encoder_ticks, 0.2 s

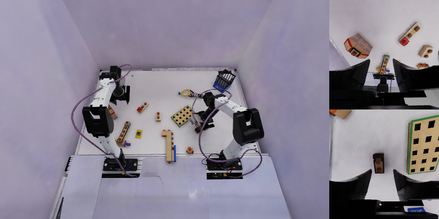R joints 14 95 60 -62 -26 -105, 239 -202 45, -22 39 -89, 89 46 -2, 70. L joints 0 106 96 -68 -3 -2, 359 317 143, 21 5 -98, 5 -100 -4, 70. Camera -178 27 953, 51 1 -86, 0 -100 -2
2209,3134,2732,1342,1751,855,70,2052,3250,3140,1273,2015,2023,70

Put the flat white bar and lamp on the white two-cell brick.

2193,3081,2780,1235,1754,814,70,1997,3279,3178,1244,2049,2133,71
